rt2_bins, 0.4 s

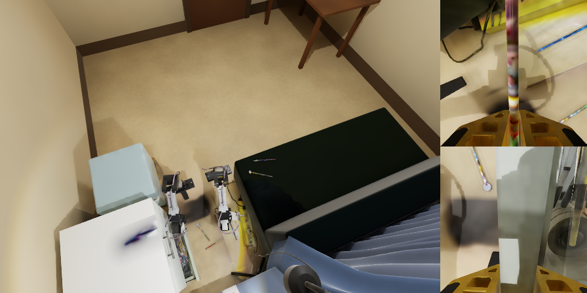R 257 -237 183, -1 3 -100, 1 -100 -3, 20. L 333 106 205, -13 27 -95, 85 -46 -25, 5. Camera 609 -64 1914, -43 17 -89, 36 93 0

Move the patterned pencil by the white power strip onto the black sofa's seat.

0 128 128 128 128 128 128 255 142 144 191 129 115 184 255
